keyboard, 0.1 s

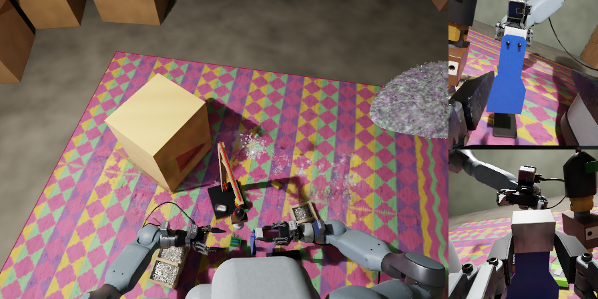R 112 1168 252, -100 -2 -3, -3 13 99, 38. L -29 1165 230, 100 -1 -4, -4 -35 -94, 74. Camera 1476, -2 88 48, 100 2 0

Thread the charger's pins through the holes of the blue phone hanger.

R> d3 f4 w9 i1 q1 x38 L> a1 f3 w8 i2 q1 z2
